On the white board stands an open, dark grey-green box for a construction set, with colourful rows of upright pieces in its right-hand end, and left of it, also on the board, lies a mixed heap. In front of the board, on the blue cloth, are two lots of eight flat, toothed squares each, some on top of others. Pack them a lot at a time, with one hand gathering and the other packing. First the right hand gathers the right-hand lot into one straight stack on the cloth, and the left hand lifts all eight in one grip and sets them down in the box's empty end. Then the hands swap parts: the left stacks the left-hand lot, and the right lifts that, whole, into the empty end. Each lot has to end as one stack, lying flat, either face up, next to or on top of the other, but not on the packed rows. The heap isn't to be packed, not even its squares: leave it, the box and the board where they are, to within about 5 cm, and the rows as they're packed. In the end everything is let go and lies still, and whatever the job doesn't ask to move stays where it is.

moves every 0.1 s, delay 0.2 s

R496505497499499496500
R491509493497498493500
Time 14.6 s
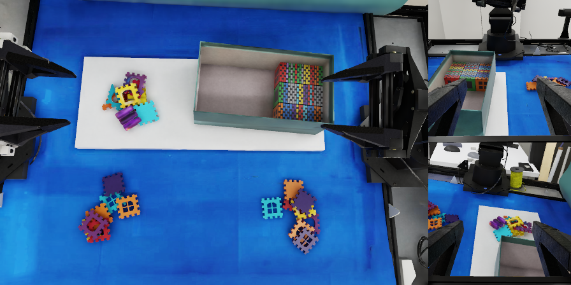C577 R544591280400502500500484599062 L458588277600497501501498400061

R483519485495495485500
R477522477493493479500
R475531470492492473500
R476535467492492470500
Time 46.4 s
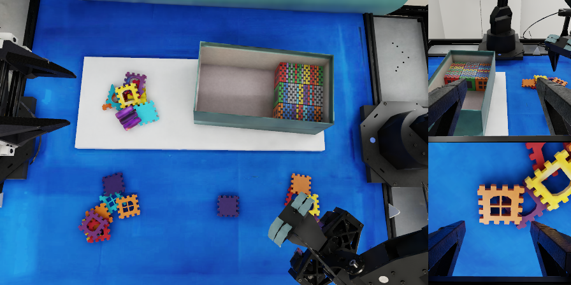C577 R559652228499599513561490579058 L458588277600497501501498400061

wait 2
R500514503
R501528505
R500526505
R499518504
R497508503
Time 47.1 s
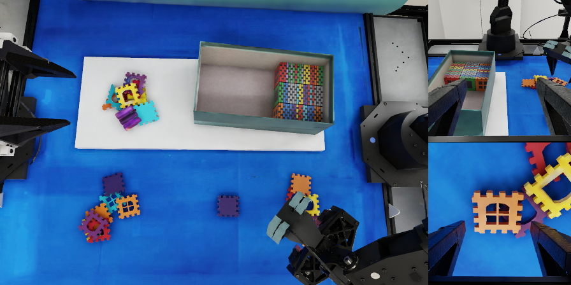C577 R560658229500599514560489579058 L458588277600497501501498400061

R497503502
R498501502
R498500502
R498500502
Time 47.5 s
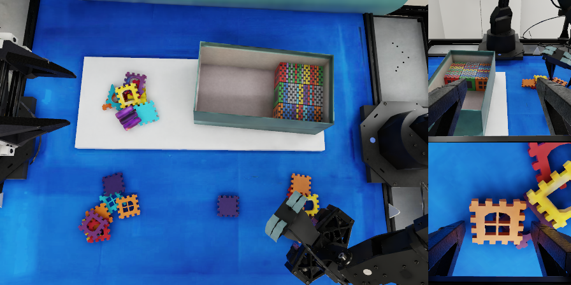C577 R560661229500599514560489580058 L458588277600497501501498400061

R498500502
R498500502500501500493
R499500502500501500493
R499500500500501500484
R500501501500500500487
R500500500500500500493
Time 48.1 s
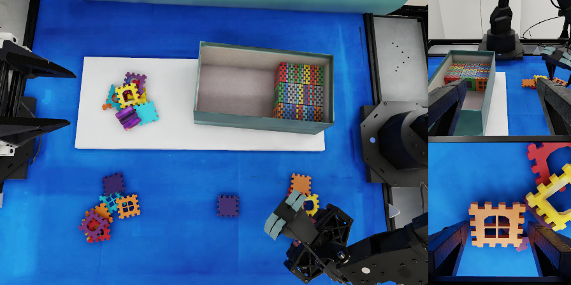C577 R559661230500599514560489579050 L458588277600497501501498400061

R500500500500500500494
R500499500500500500494
R500500500500500500504
R500494500
R500487499
R499478498
R496470495
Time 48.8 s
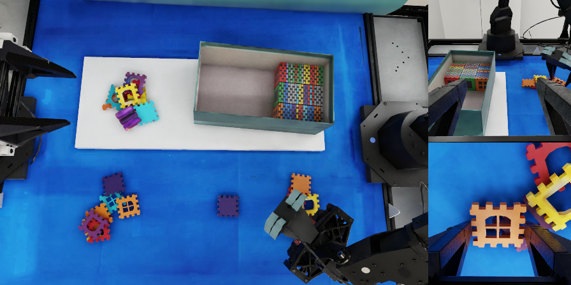C577 R560661230500599515560488579047 L458588277600497501501498400061

R496476494498500502500
R496484494498499502500
R496490494498499502500
R496492494497499502500
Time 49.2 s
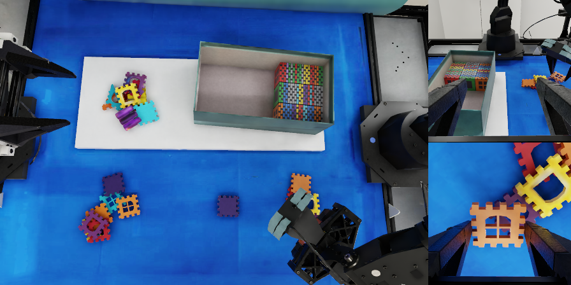C577 R560656231501599516561487578047 L458588277600497501501498400061

R496492494497499502500
R496492494497499502500
R497495496
R498497497
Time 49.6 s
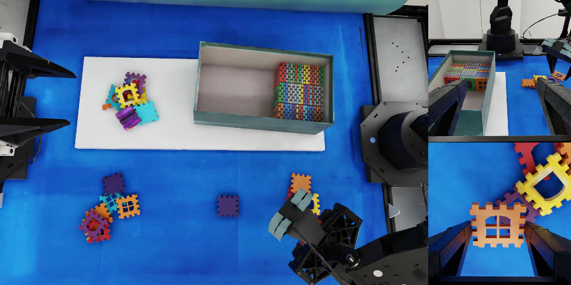C577 R560655230501599515561487579047 L458588277600497501501498400061

R499498498
R499498499
hold
hold
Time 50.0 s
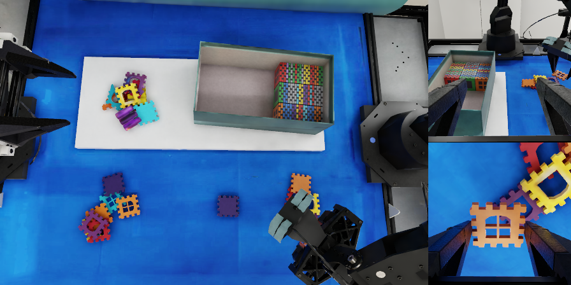C577 R560654229500599513560489579047 L458588277600497501501498400061

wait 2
R490497503499496499500
R481493507497491499500
R462492514494485498500
R450493520493480498500
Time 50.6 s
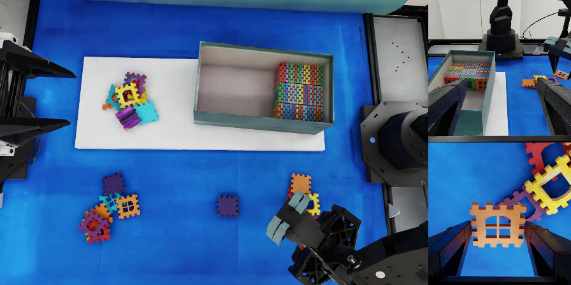C577 R558653229500599512557490582047 L458588277600497501501498400061

R440497524493477498500
R437503525495476497500
R438506525497475497500
R438507524498475498500
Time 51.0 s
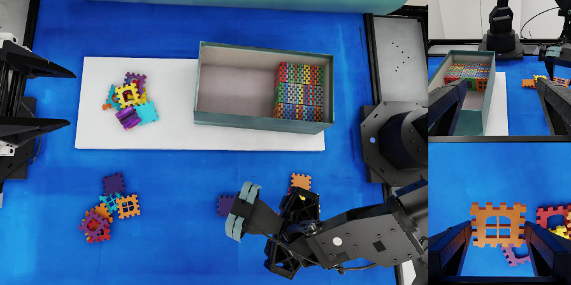C577 R537649236499600502527498596046 L458588277600497501501498400061

R454515518499482499500
R470524512500489499500
R486524504500495499500
R494519501
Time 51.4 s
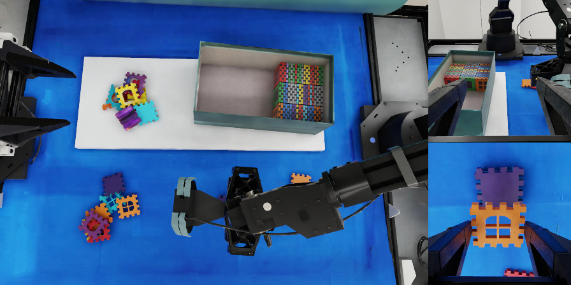C577 R519653243501600500502500600046 L458588277600497501501498400061

R498512500
R499508500
R500505500
R500504500
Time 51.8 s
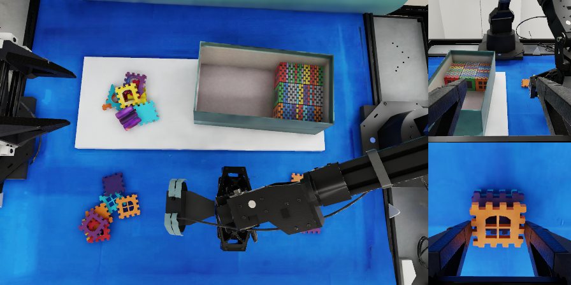C577 R518656242500600500500500600046 L458588277600497501501498400061

R501505500
R501504500
R501503500
hold
hold
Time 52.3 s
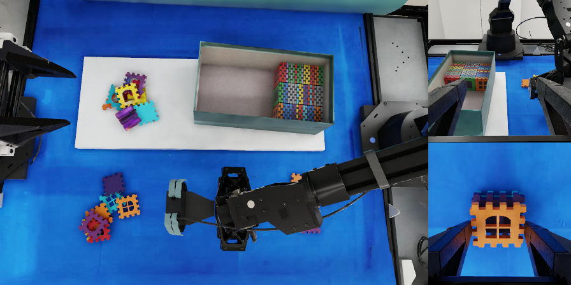C577 R518657242501600500500500600046 L458588277600497501501498400061

hold
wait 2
R500500501500500500514
R500500501500500500513
R500487501500500500508
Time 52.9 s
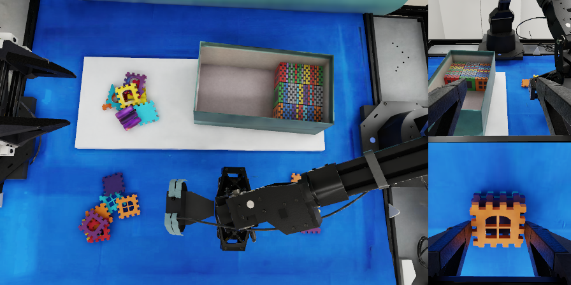C577 R518658242501600500500500600048 L458588277600497501501498400061

R500475501
R509466499501488501500
R517459498501478503500
R531470496502466502500
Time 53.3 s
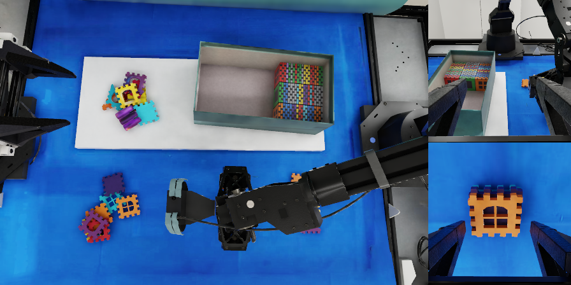C577 R519654243503600501496499600058 L458588277600497501501498400061

R543484494503457501500
R549494493504453500500
R549495493504453499500
R548495495504453499500
